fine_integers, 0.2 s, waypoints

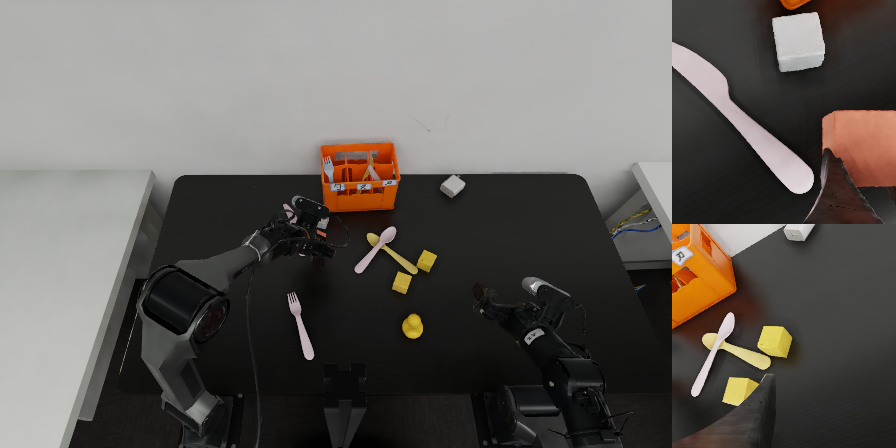R 187 -277 157, 80 9 -60, -21 -89 -41, 100. L 372 99 59, 43 -22 -88, -48 -88 -1, 29. Camera -97 46 880, 54 0 -84, -1 -100 0
18653,-27669,15742,-25190,5533,-12217,9980,37229,9886,5874,28501,-7281,7325,2916

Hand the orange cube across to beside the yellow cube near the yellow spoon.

20064,-25551,17456,-24443,7215,-9900,9980,36662,9953,8788,27757,-9325,7460,0
